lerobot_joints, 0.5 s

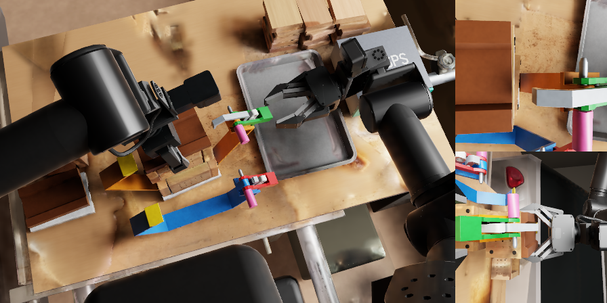R joints -24 -37 22 -60 -38 -14 99, 421 -223 142, -14 99 -9, 99 14 -1, 45. L joints -78 19 -78 -103 56 89 -23, 406 -15 150, 1 -21 -98, -99 -14 2, 86. Camera 118 -40 932, 30 -8 -95, -27 -96 0
{"right_j1.pos": -23.9, "right_j2.pos": -36.8, "right_j3.pos": 22.3, "right_j4.pos": -60.5, "right_j5.pos": -37.5, "right_j6.pos": -14.5, "right_j7.pos": 98.9, "right_grip.pos": 42, "left_j1.pos": -77.7, "left_j2.pos": 18.7, "left_j3.pos": -77.5, "left_j4.pos": -102.9, "left_j5.pos": 55.8, "left_j6.pos": 88.8, "left_j7.pos": -23.0, "left_grip.pos": 80}

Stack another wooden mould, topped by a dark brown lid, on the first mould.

{"right_j1.pos": -25.2, "right_j2.pos": -38.6, "right_j3.pos": 26.2, "right_j4.pos": -60.3, "right_j5.pos": -40.3, "right_j6.pos": -15.8, "right_j7.pos": 97.6, "right_grip.pos": 41, "left_j1.pos": -80.1, "left_j2.pos": 19.6, "left_j3.pos": -80.1, "left_j4.pos": -103.1, "left_j5.pos": 70.3, "left_j6.pos": 86.2, "left_j7.pos": -9.6, "left_grip.pos": 42}
